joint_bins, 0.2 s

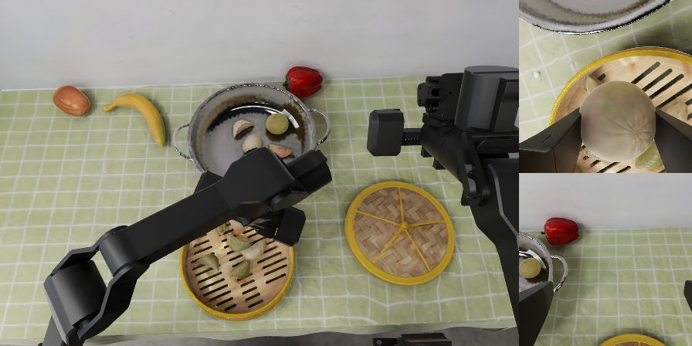R joints 1 70 73 -44 0 0, 354 -296 289, 76 0 -65, 0 -100 0, 86. L joints -57 124 113 -83 -17 -37, 259 -15 125, 22 22 -95, -33 -90 -28, 43. Camera 26 -47 806, 42 0 -91, -2 -100 -1

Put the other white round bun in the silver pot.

128 128 128 128 128 128 255 145 131 137 135 136 148 128
